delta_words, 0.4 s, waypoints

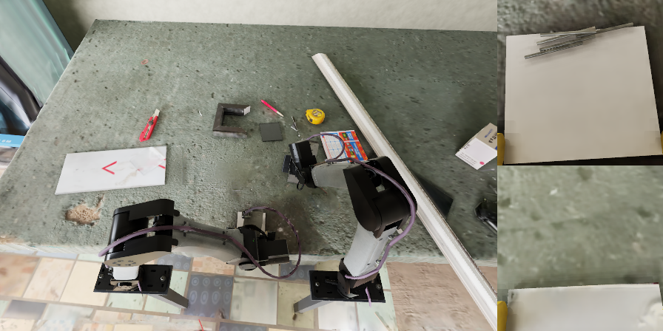R 217 821 522, 17 75 64, 97 -2 -24, 90. L 23 818 264, 5 80 60, 100 0 -9, 90. Camera 835, 2 84 53, 100 -2 0

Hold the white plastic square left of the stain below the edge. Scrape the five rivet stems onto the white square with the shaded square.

R close 14 L left 2 down 10 near 2 tipnear 1 cw 1 close 15
